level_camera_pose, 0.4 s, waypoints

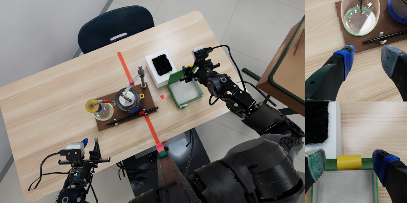R 156 597 277, -28 69 67, 92 0 38, 48. L -227 580 -30, -4 62 78, 100 0 5, 31. Camera 770, 0 98 20, 100 0 0
R539649319472569567592500538048 L443645243496562578600500505031

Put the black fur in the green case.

R529640327476579556592501538093 L443645243496562578600500505032
